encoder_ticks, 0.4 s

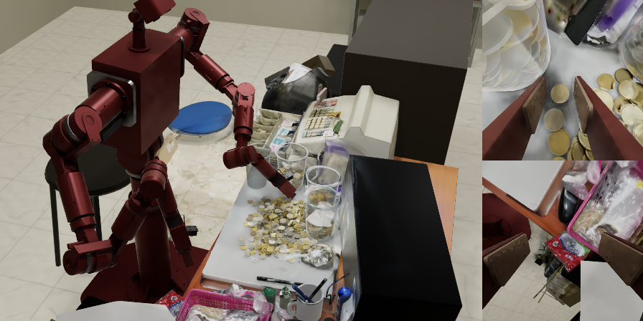R joints 136 -57 -90 -116 46 138 -18, 330 -414 152, 23 1 -97, 62 -78 14, 74. L joints 18 111 19 -47 -52 91 -131, 485 131 17, 36 47 -80, 79 -61 0, 27. Camera 880 -1475 1280, -28 78 -56, 94 34 0
3600,1395,1025,729,2573,3614,1840,74,2247,3311,2265,1515,1461,3087,558,27

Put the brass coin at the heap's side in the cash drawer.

3600,1395,1025,729,2573,3614,1840,74,2247,3311,2265,1515,1462,3085,557,16
